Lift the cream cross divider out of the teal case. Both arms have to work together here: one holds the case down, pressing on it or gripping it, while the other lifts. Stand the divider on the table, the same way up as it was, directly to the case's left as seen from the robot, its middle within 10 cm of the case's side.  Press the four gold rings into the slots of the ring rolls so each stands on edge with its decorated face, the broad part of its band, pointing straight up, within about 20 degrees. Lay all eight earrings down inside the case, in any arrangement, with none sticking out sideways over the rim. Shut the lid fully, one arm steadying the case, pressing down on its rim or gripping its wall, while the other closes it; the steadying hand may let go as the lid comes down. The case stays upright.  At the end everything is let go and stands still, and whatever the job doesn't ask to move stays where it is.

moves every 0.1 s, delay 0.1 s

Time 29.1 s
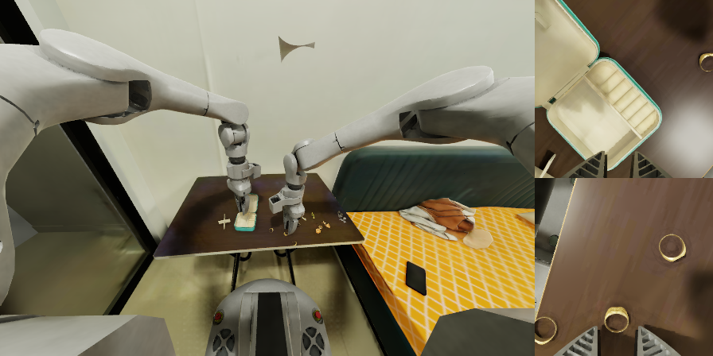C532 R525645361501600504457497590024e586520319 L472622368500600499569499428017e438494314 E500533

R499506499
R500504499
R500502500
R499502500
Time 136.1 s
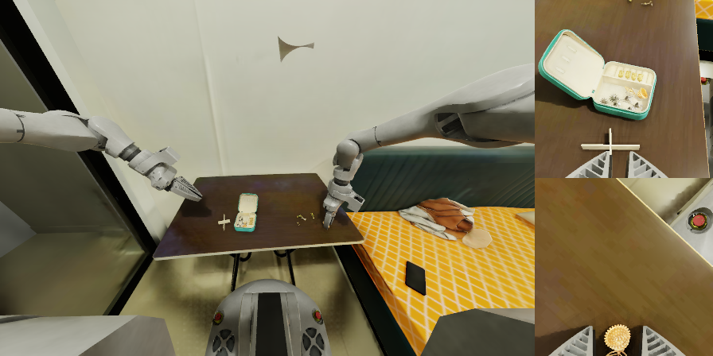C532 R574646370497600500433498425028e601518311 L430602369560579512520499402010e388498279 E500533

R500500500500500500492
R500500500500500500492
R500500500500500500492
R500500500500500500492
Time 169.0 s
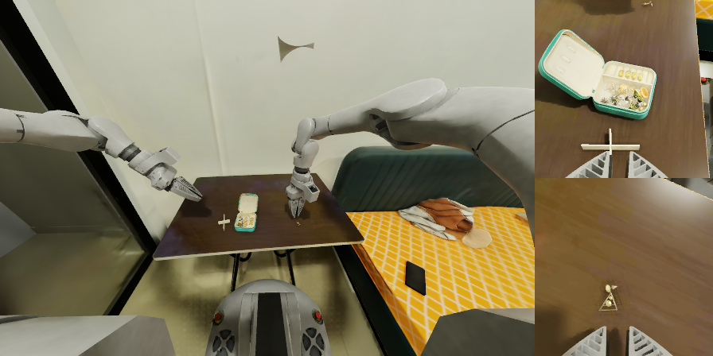C532 R537638377497600502413498450012e575523322 L430602368560579512520499402010e388498279 E500533

R502503499e501496500
Re498496500
R498499501
R498499500
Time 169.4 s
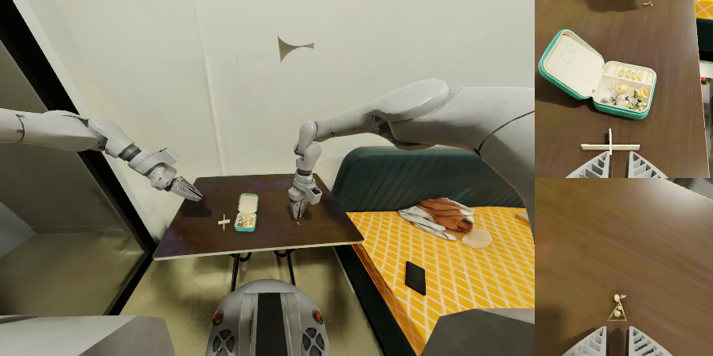C532 R537639377497600501413498451012e576523322 L430602368560579512520499402010e388498279 E500533

R498499500
hold
hold
hold
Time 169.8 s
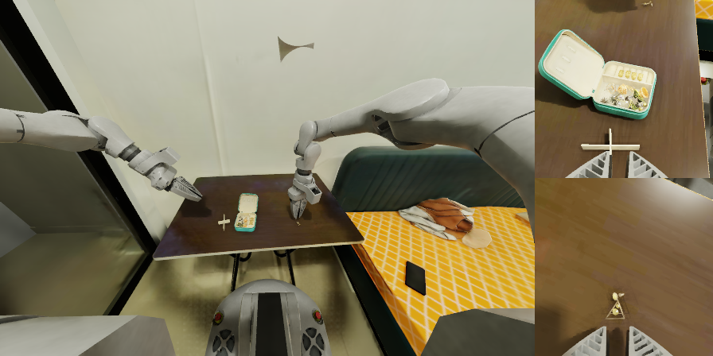C532 R537639377496600502413498451012e577523322 L430602368560579512520499402010e388498279 E500533

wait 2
R503505493499500500513
R507510487499501500513
R511511485500501499508
R511510486
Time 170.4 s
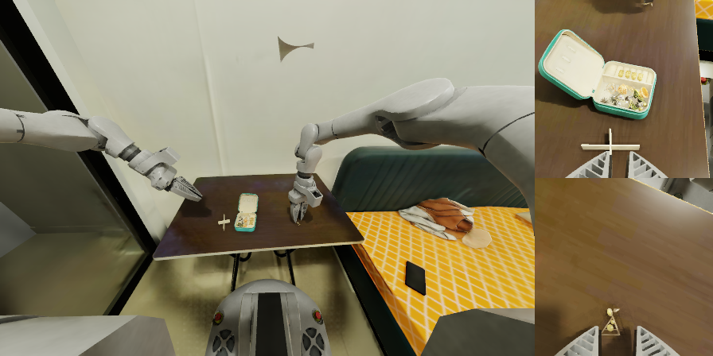C532 R539642372497600501413498451024e580522321 L430602368560579512520499402010e388498279 E500533

R506509492
R503509498
R502508500
R503508500
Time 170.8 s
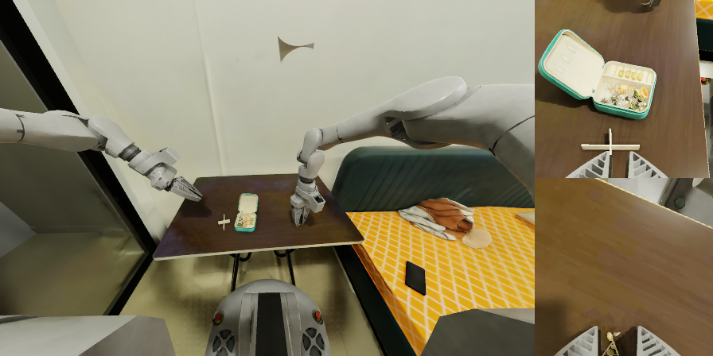C532 R539645371496600501413497451024e582522320 L430602368560579512520499402010e388498279 E500533

R503506500
R503505501e497498501
R503503501e497497501
R499499503
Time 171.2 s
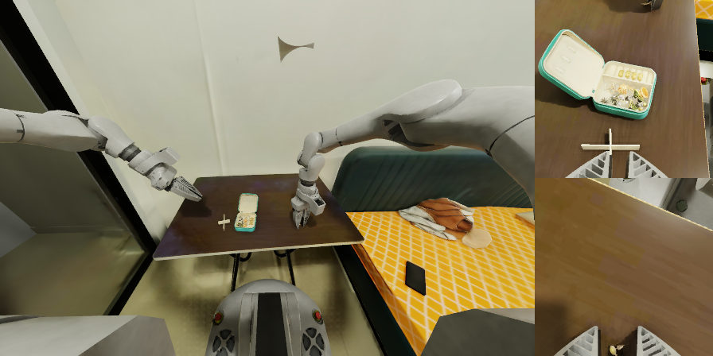C532 R540647370497600501413498451024e582523320 L430602368560579512520499402010e388498279 E500533

R500499502
hold
R501500501500501500495
R500500501500501500495
R501500501500500500492
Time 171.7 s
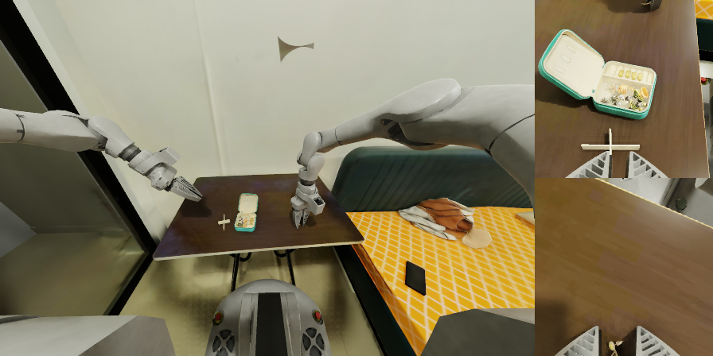C532 R540647371497600501413498452018e582522321 L430602369560579512520499402010e388498279 E500533

R500501500500500500492
R500501500500500500492
R500500499500500500495
R500500499500500500495
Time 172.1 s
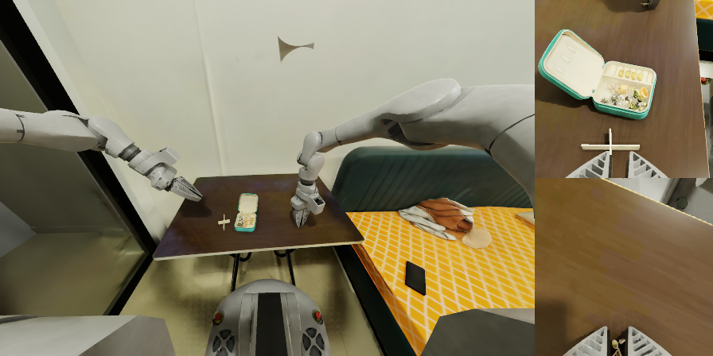C532 R540647371497600501413498451011e582522321 L430602368560579512520499402010e388498279 E500533

R500501499500500500495
R500500499500500500495
R500500499500500500506
hold
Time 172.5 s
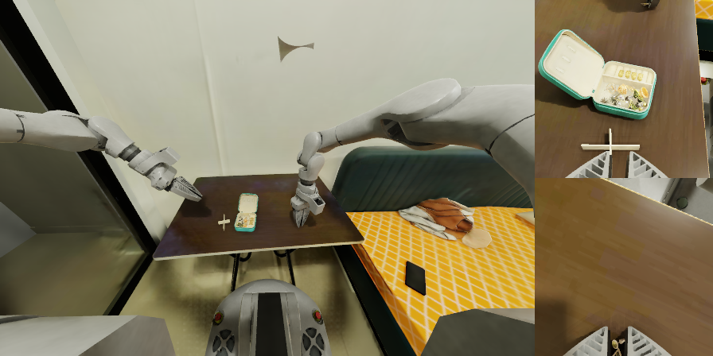C532 R540647371497600501413498451010e582522320 L430602368560579512520499402010e388498279 E500533

R500497499
R500493498
R500482499
R500473500
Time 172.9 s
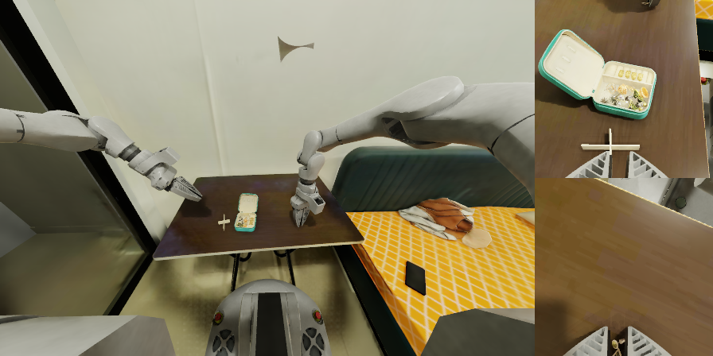C532 R540644370497600501413498452010e582520320 L430602369560579512520499402010e388498279 E500533

R496474501
R492479501
R491486501
R492489501
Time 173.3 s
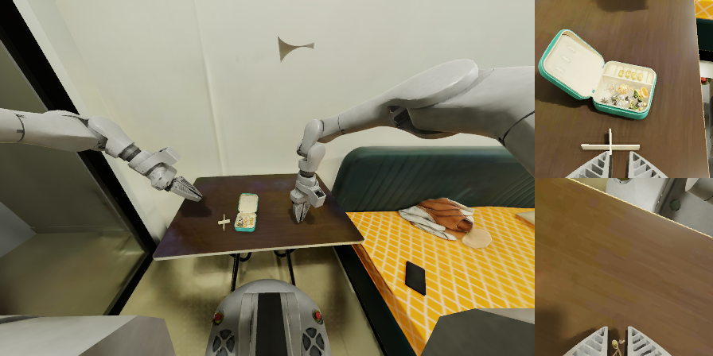C532 R538636370497600501412498452010e582516320 L430602369560579512520499402010e388498279 E500533

R495493502
R498496502
R499498501
hold
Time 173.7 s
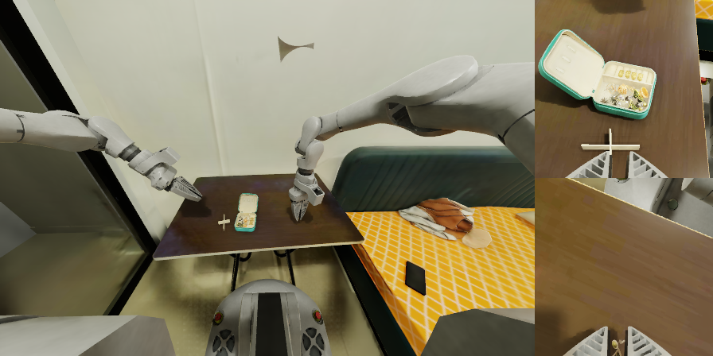C532 R537634371497600501413498452010e580515320 L430602369560579512520499402010e388498279 E500533

R499498501
R499498501
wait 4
R476500502500506502500
R452499503500511504500
R445502505501513505500
R446504505501513504500
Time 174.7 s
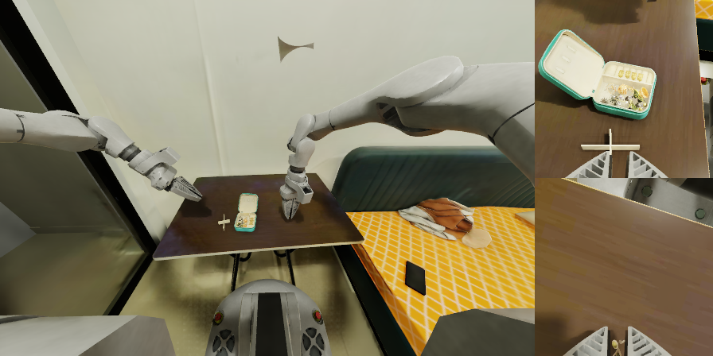C532 R520633371491600502407492463010e574516321 L430602368560579512520499402010e388498279 E500533

R446504505501513504500
R444503504501513504500
R443503504501513504500
R443503504501513504500
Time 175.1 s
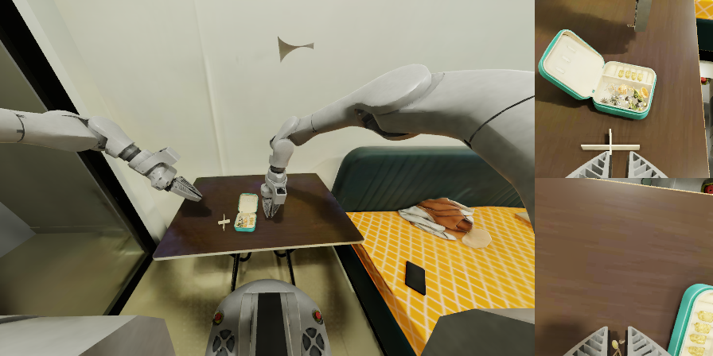C532 R497633373485599505403486482010e564519323 L430602368560579512520499402010e388498279 E500533

R444503504500513505500
R444503503500513505500
R452507502502508507500
R459510501503504509500
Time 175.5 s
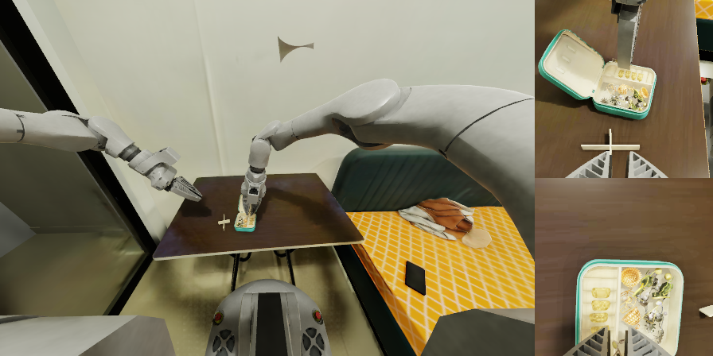C532 R473633375476597510403476498010e555524323 L430602368560579512520499402010e388498279 E500533

R476515500502502506500
R488519500
R495518499
R497515499
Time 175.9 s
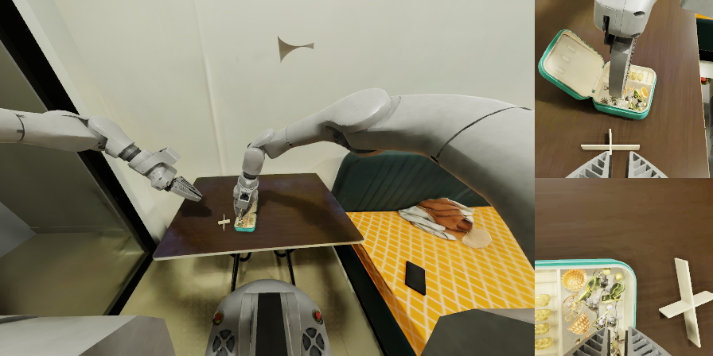C532 R467638376473595512404473499010e553527323 L430602368560579512520499402010e388498279 E500533

R499510498
R501506499
R502504500
R502504499
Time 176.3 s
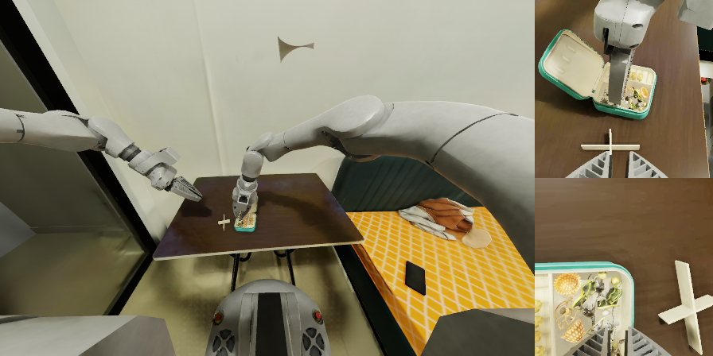C532 R467639376473595512404472499010e552529323 L430602368560579512520499402010e388498279 E500533

R502504499
R502503499
R501503499
R501502499
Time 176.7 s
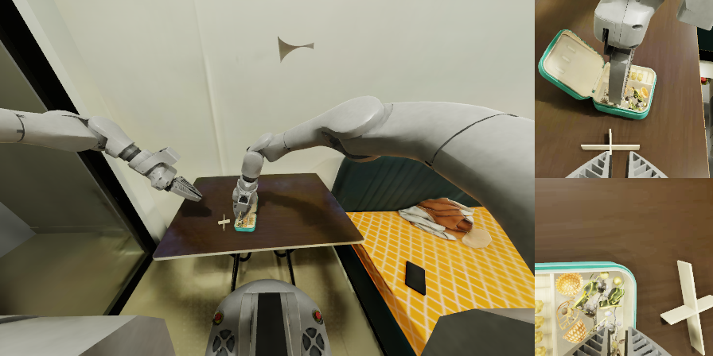C532 R467640376473596512404473499010e552529323 L430602368560579512520499402010e388498279 E500533

hold
hold
hold
hold
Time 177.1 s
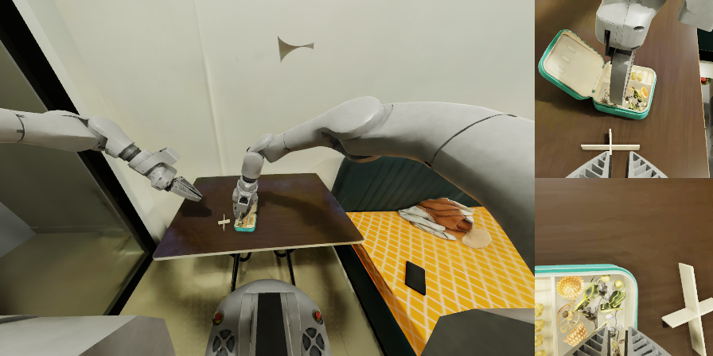C532 R467640375473596512404473499010e552529323 L430602368560579512520499402010e388498279 E500533

R500500501500500500514 L500500500500500500490
L500500500500500500490
hold
R500500499500500500493
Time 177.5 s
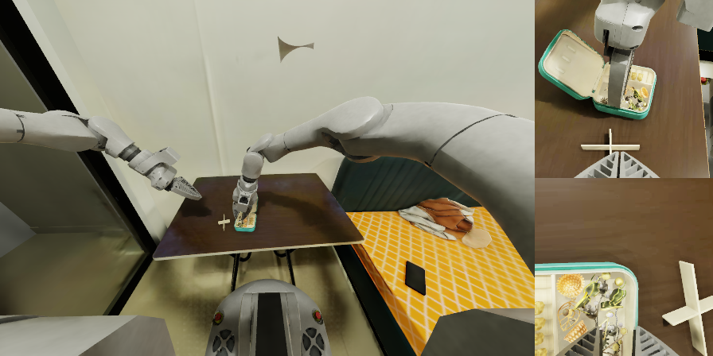C532 R467640376473596512404473499022e552529323 L430602368560579512520499402000e388498279 E500533

R500500499500500500492
R500499500500500500495
hold
hold
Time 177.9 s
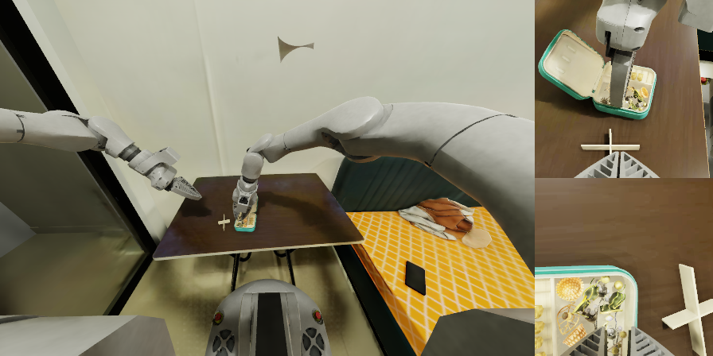C532 R467640375473596511404473499015e552528323 L430602368560579512520499402000e388498279 E500533

hold
R503488500
R506478499
R514482500497513493500
R522491502494526486500
R524497503493530486500
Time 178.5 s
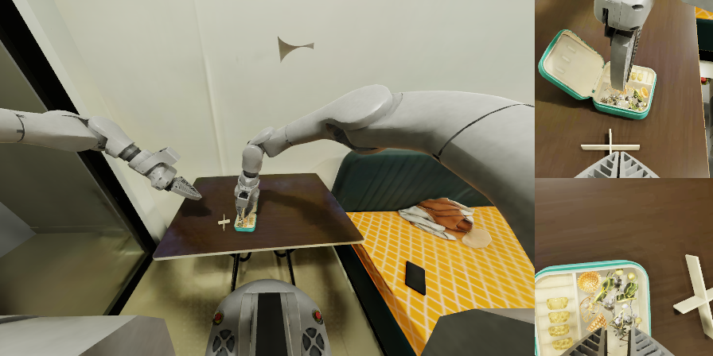C532 R474634376485598511403484518015e552526322 L430602368560579512520499402000e388498279 E500533

R524500501493532488500
R525501501491533495500
R524501500491534502500
R528501503491534508500
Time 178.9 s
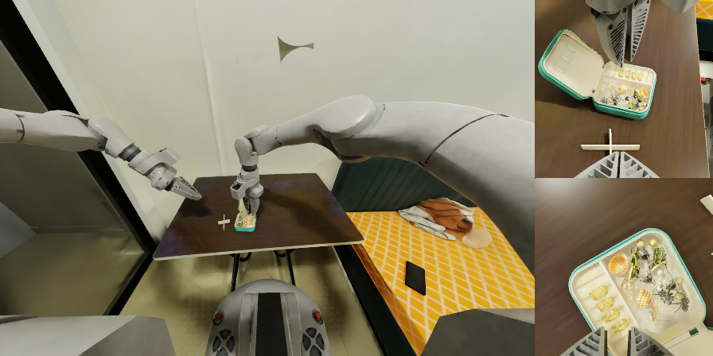C532 R484634378497600503421496561015e550529322 L430602368560579512520499402000e388498279 E500533

R529500502490533511500
R528497506491532515500 L516515499509505507500
R526497507492531518500e561493497 L531530498518509514500
R519499521501521523500e570498490 L541530498522511515500
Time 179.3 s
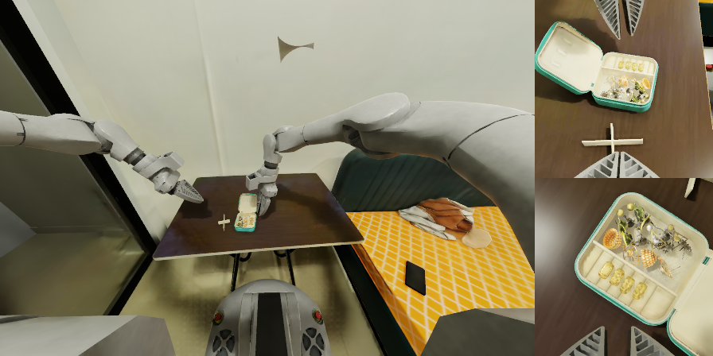C532 R494634379476597494457494590015e569529322 L435610368552584517513512402000e387498277 E500533

R513500535511512527500 L542527500523511515500
R502501539518503528500 L541529499523511516500e495509495
R496503541522498527500 L541531497522512516500e501509509
R489505538523495526500 L538536495520510515500
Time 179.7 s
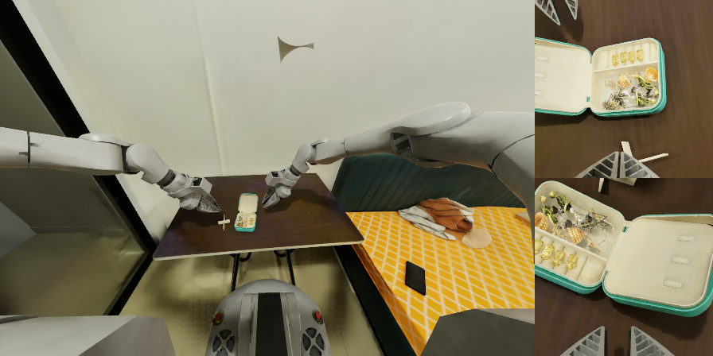C532 R495633396442579518471459586015e589537317 L452621369536584539491545411000e386499276 E500533

R488509538522495525500 L535540492518510515500
R481514522514497517500 L524536494513509513500
R474521505506498509500 L514534495509507510500
R475513500503499505500 L507524499506504507500e509520522
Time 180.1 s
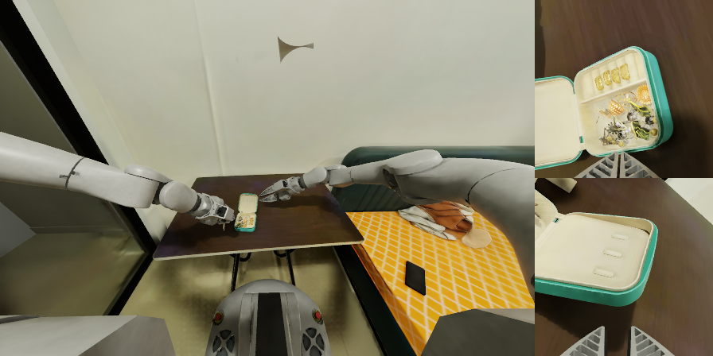C532 R489635408423556531481434573015e587555313 L463632370527579555472561426000e391503288 E500533

R482510499502499503500 L504518497503502504500e504518513
R490504499 L500512496
R494502498 L500505498
R497501499
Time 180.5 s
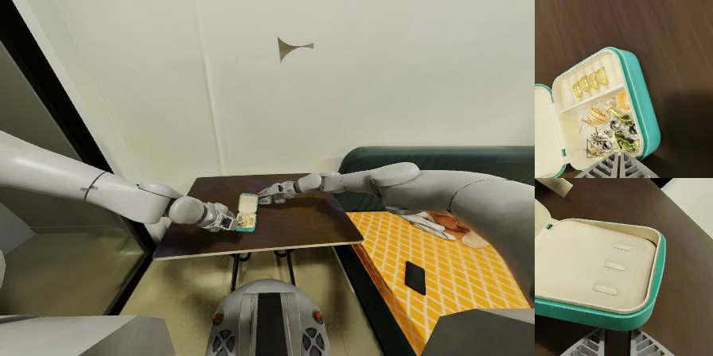C532 R485638408422554531482433572015e582561313 L464637369525579556469561427000e393507293 E500533

R498500499 L500499502
R498500499 L500499502
R497500498
R498500498
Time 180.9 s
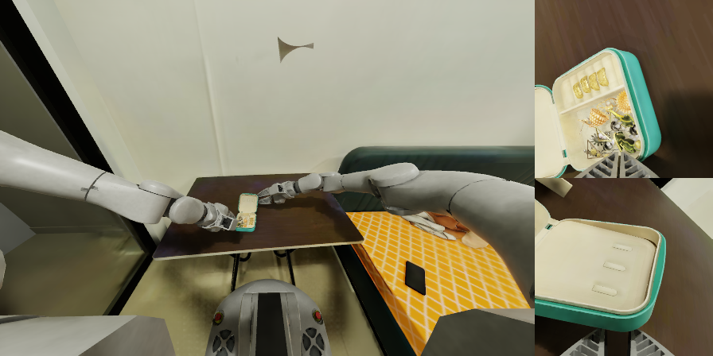C532 R485638408422554531482432572015e582561313 L464637370525579556469561428000e393507293 E500533

hold
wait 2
L500501499
L500503498
L500503498
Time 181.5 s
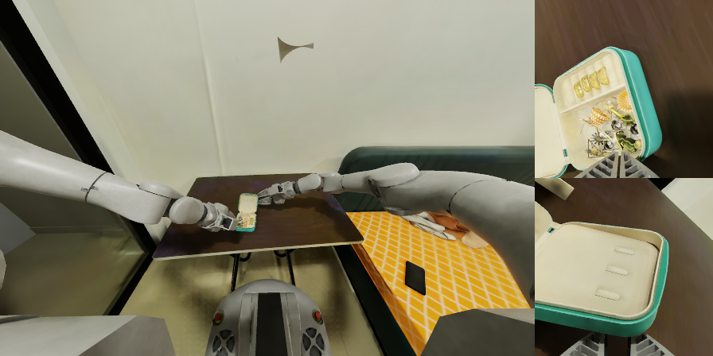C532 R484638407422554531482433572015e582561313 L464637370525579556469562428000e394507293 E500533

L501502498
L501502499
L501502499
hold
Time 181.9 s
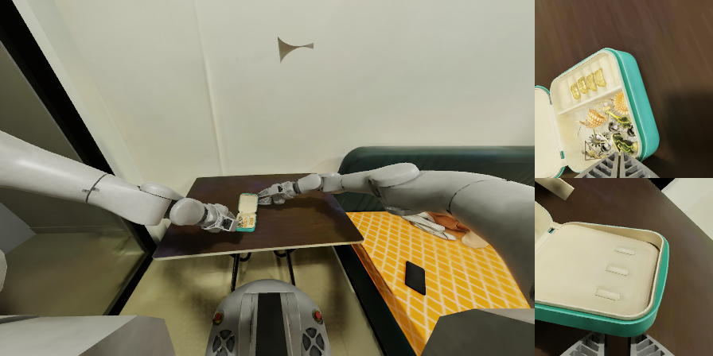C532 R484638407421554531482433572015e582561313 L464638369525579556468562428000e394508293 E500533

L499502500
hold
L500502500
L501502499
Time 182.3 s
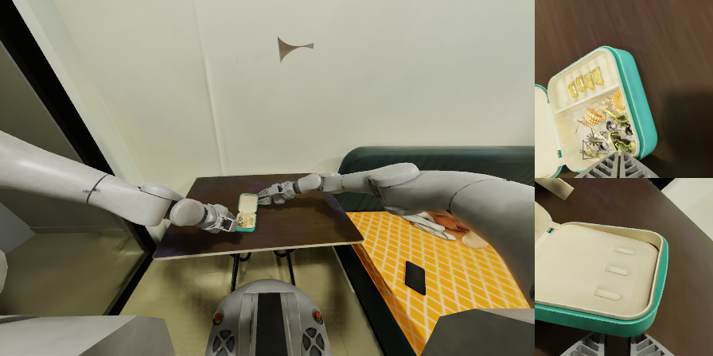C532 R484638408421554531482433572015e582561313 L464638370525579556469562428000e394508294 E500533

L501502499
L501502499
L501502499
hold
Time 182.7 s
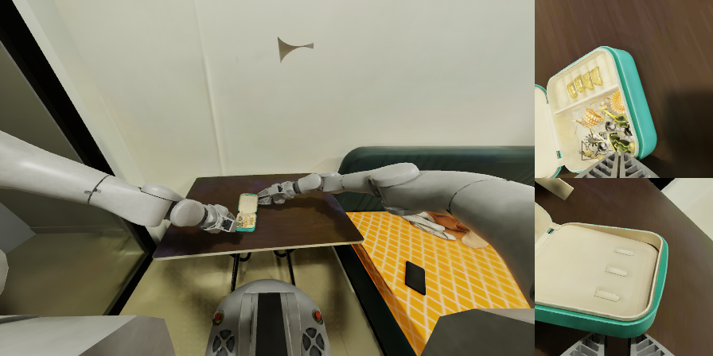C532 R484638408421554531482433572015e583560313 L464638370525579557469562428000e394508294 E500533

L500501498
L500500498
hold
R500493497497502500500
R499485494495504501500
R500476494489507504500 L500501498
R501472494484510506500 L500502499
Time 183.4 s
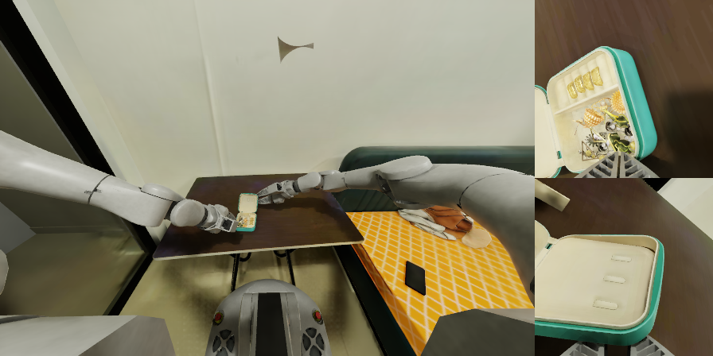C532 R484633405422555531488439578015e588555313 L464638370525578557468562428000e394509294 E500533

R501474489483511506500 L500502499
R501476484483511506500 L501502499
R499480479484510505500 L501502499
R498483477485509505500 L500502499
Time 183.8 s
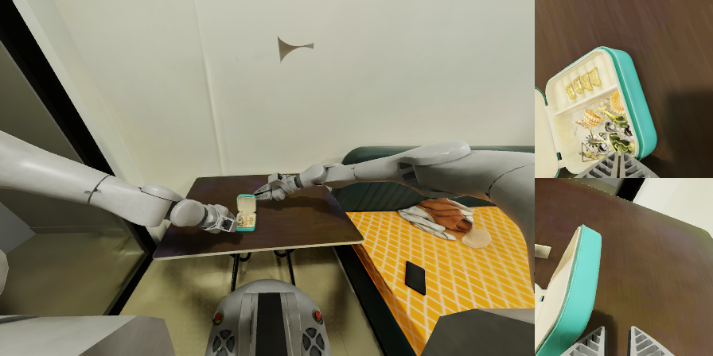C532 R484624399422556529505460591015e597547312 L464638370525578557469562428000e394509294 E500533

R497488475486509505500 L500502499
R497492474486509505500 L500502499
R495497473486508505500 L500502499
R495500473486508504500 L500502499
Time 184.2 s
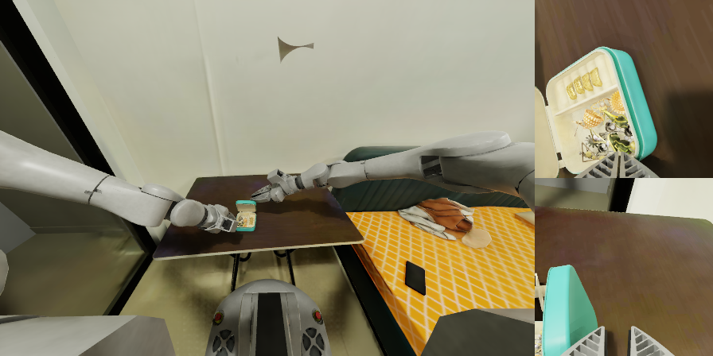C532 R482621389422556527519480596015e604542308 L464638370525578557469562428000e394509294 E500533

R495504475488507503500 L500502499
R496506477491505503500 L500502499
R497507483494504502500 L500502499
R498507486495503501500 L500502499
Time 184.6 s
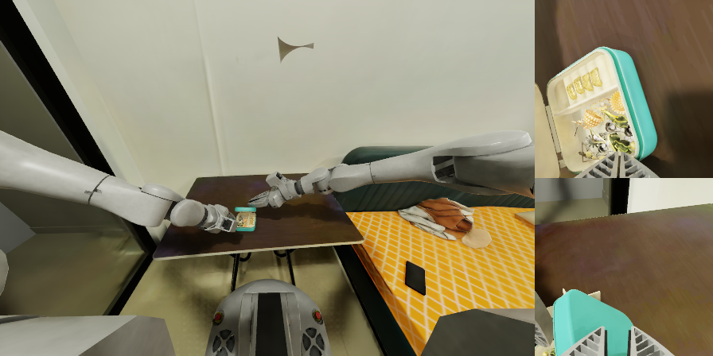C532 R480622381422556527528493596015e607542306 L464638370525578557469562428000e394509294 E500533

R499505491497501501500 L500503499
R500504496 L500503499
R500503498 L500502499
R500503499 L500501499
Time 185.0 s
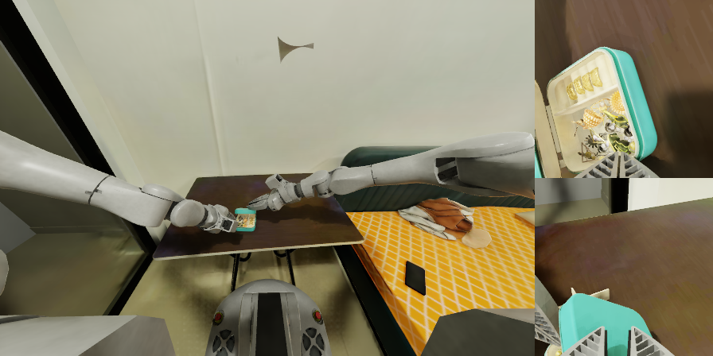C532 R480623379422557526529495596015e608542306 L464639370525578557469562428000e394509294 E500533

R501503499 L500500499
R500502499
R500502499 L500500498
hold
L496495492
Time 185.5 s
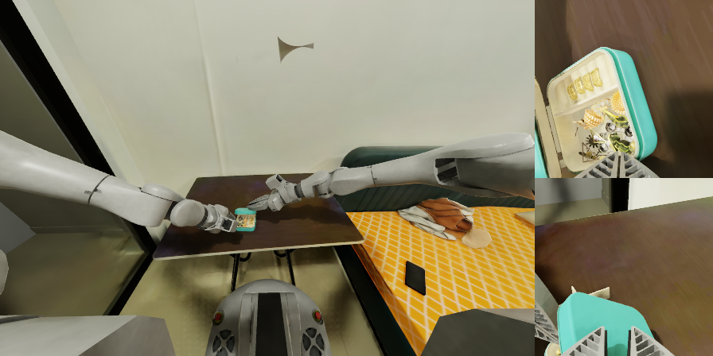C532 R480623379422557526529495596015e608542306 L464638370525578557468562428000e393508293 E500533

L492489485498500500500
R498503494 L488484480
R497506489 L487479479
R497508486499499500500 L491481485e482496468
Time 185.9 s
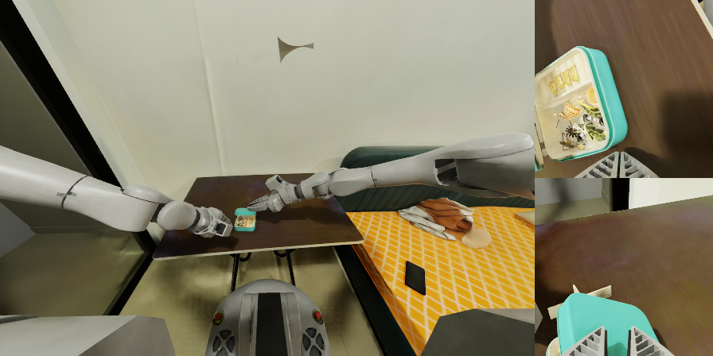C532 R480625376422557526528496596015e608543305 L458635359524581554468559426000e387508282 E500533

R498509487 L497481494e478514464
R498510489 L499490497
R498510490 L501496499e490515484
R499509492 L502499500e500500500
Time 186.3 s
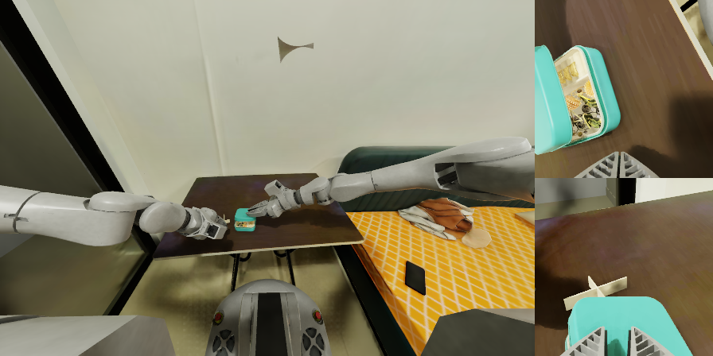C532 R479628373422557525528496596015e608544304 L457632357525580555468561427000e381512273 E500533

R500508493 Le502496504
R500506495 Le502496504
R500505496 Le502497504
R500503498
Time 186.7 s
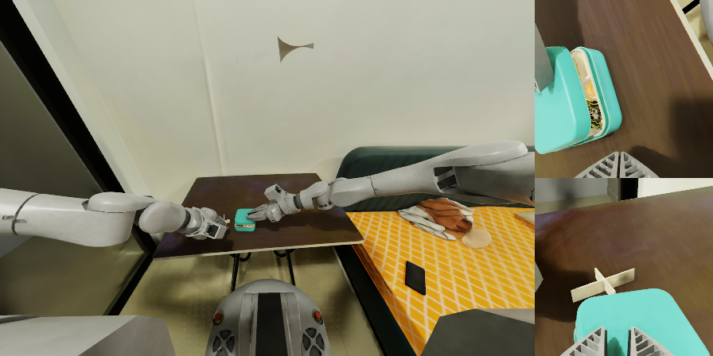C532 R479631371422557525528497596015e608545304 L457632357525580555468561427000e381512272 E500533

hold
Le503495505
Le503494506
R500502499
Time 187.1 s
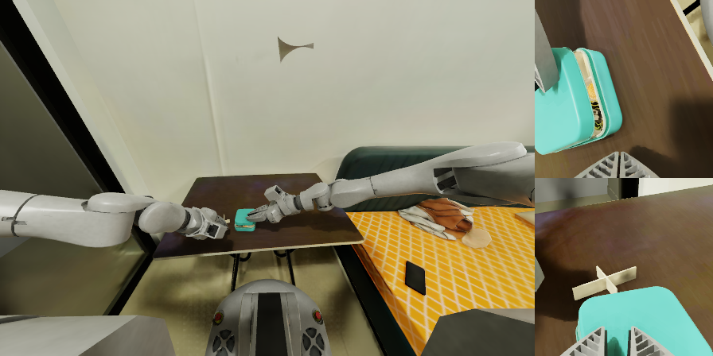C532 R479631370422557525528496596015e609546304 L457632357525579555469561427000e381513271 E500533

R500505498501501501500
R500506498
R500506498
R500504500
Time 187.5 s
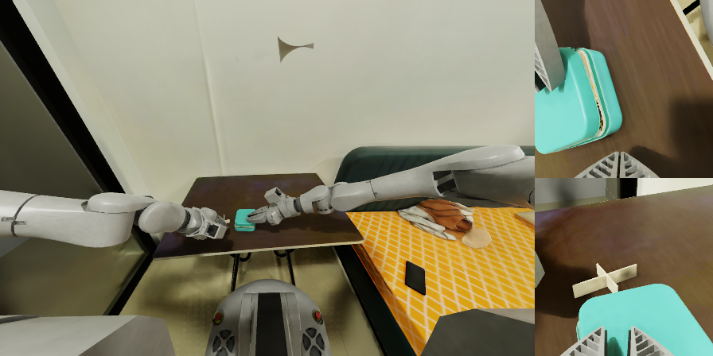C532 R479633370421556526529496596015e609547303 L457632357525579555469561427000e381513271 E500533

R501503500
R501503500
R501503500
R501502500
R501502500
R501502500
R500500500
hold
R501500500
R501499500
hold
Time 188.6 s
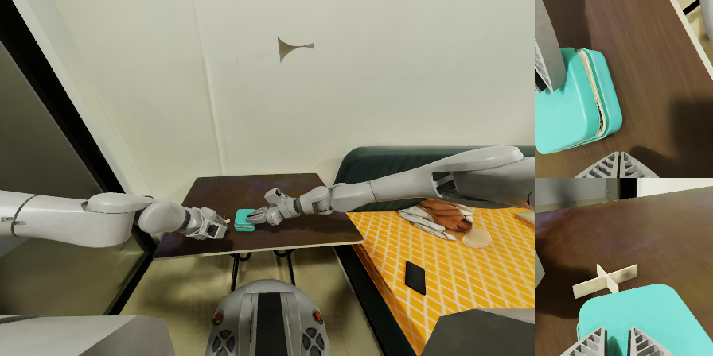C532 R479633370421556526529496596015e609547303 L457632357525579555468561427000e381513271 E500533

hold
hold
hold
hold
hold
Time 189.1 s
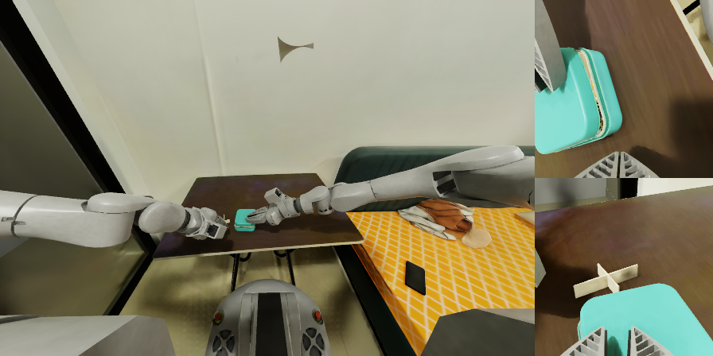C532 R479633370421556526529496596015e610546302 L457632357525579555468561427000e381513271 E500533

hold
R508481498
R515462495
R520455496
R522459496
R518471498
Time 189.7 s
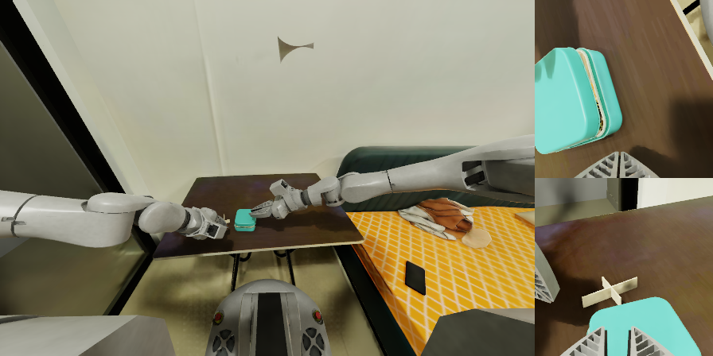C532 R486619367421556525528496596015e616540298 L457632357525579555468561427000e381513271 E500533

R513479499
R506490499
R502496500
hold
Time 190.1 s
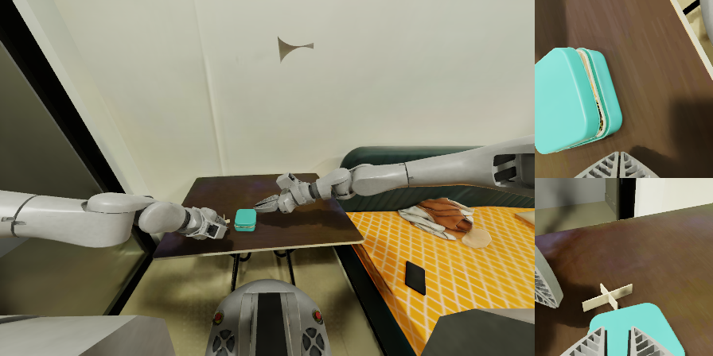C532 R489614367421556526529496596015e619536294 L457632357525579555468561427000e381513271 E500533

hold
hold
hold
hold
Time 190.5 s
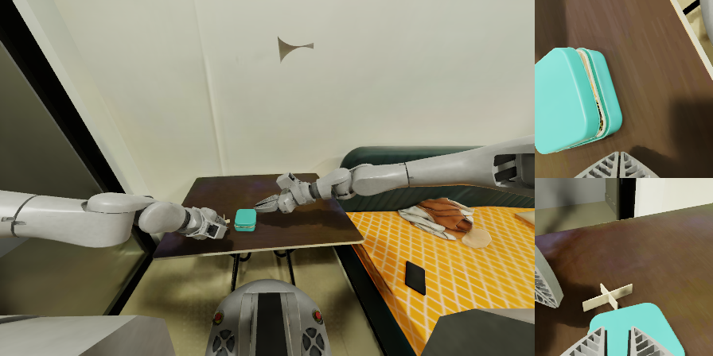C532 R489614367421556526529496596015e619536294 L457632357525579555468561427000e381513271 E500533

hold
hold
hold
hold
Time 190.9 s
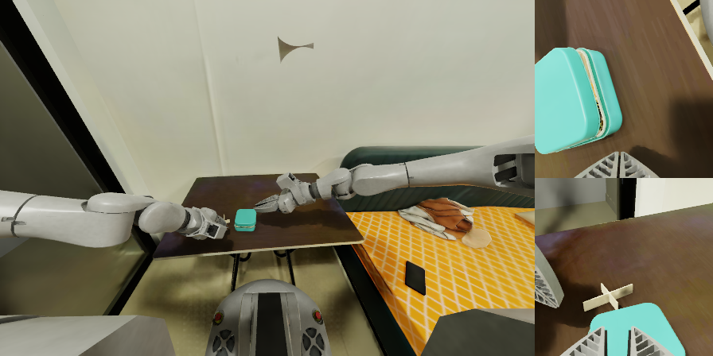C532 R489614367421556526529496596015e619536294 L457632357525579555468561427000e381513271 E500533

hold
hold
hold
